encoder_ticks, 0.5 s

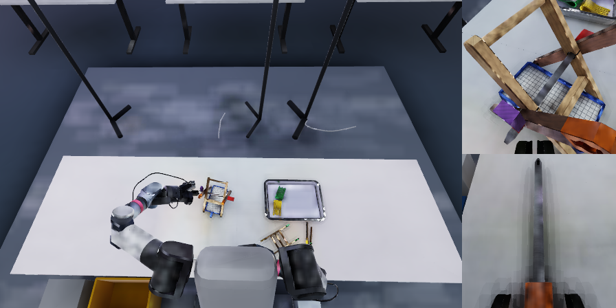R joints -15 -25 59 -101 -35 33 -131, 86 100 16, 3 76 -64, 100 -3 0, 35. L joints -62 76 -76 -78 -10 -39 24, 410 218 150, 28 -77 -57, -94 -34 0, 0. Camera -103 4 1400, 53 2 -85, 2 -100 -1
1881,1767,2723,897,1650,2418,553,35,1348,2910,1189,1165,1930,1604,2324,0

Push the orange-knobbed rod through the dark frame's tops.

1875,1767,2725,900,1644,2416,550,0,1348,2910,1189,1165,1930,1605,2324,0
